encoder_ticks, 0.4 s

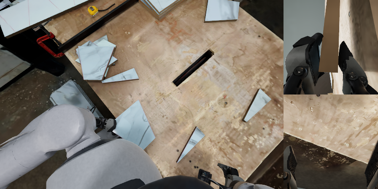R joints -92 87 97 -125 -40 -40 -14, 317 -237 151, 6 -8 -100, 79 61 -1, 95. L joints 170 -89 -118 -129 148 40 72, 58 202 75, 65 -74 -15, -11 11 -99, 18. Camera 167 119 755, 14 19 -97, 82 -58 0
997,3036,3153,620,1592,1597,1884,95,3986,1038,700,585,3735,2508,2870,18

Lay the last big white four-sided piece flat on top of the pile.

997,3036,3153,620,1592,1597,1884,95,4009,1128,534,510,3556,2401,2912,0
